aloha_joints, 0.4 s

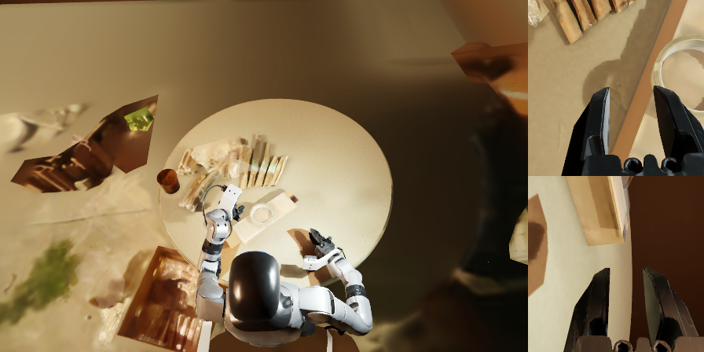R joints 10 -42 6 4 -45 -34 -8, 287 -180 98, 84 52 -15, 22 -8 97, 24. L joints -46 19 -8 -14 22 92 -55, 378 88 156, 66 -39 -64, -51 -86 1, 31. Camera -164 -21 1171, 55 1 -83, -1 -100 -2
[-0.798, 0.336, -0.134, -0.253, 0.386, 1.600, -0.954, 0.37, 0.166, -0.741, 0.102, 0.075, -0.784, -0.592, -0.138, 0.28]

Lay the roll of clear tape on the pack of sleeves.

[-0.773, 0.361, -0.103, -0.293, 0.416, 1.604, -0.996, 0.38, 0.166, -0.741, 0.102, 0.075, -0.784, -0.592, -0.138, 0.28]
